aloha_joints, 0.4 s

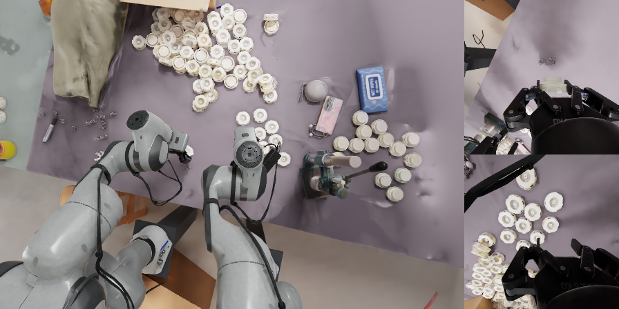R joints 53 9 -35 -137 14 147 -53, 487 -86 126, 3 6 -100, -88 47 0, 77. L joints -26 11 19 -137 -22 133 58, 434 157 90, -23 -19 -95, 69 66 -30, 64. Camera 469 -99 1025, 0 6 -100, 19 -98 -6
[-0.452, 0.189, 0.328, -2.391, -0.389, 2.315, 1.014, 0.73, 0.926, 0.161, -0.606, -2.393, 0.242, 2.558, -0.932, 0.88]

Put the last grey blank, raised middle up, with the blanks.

[-0.391, 0.314, 0.343, -2.191, -0.547, 2.094, 0.730, 0.27, 0.884, 0.127, -0.505, -2.450, 0.752, 2.730, -0.947, 0.89]
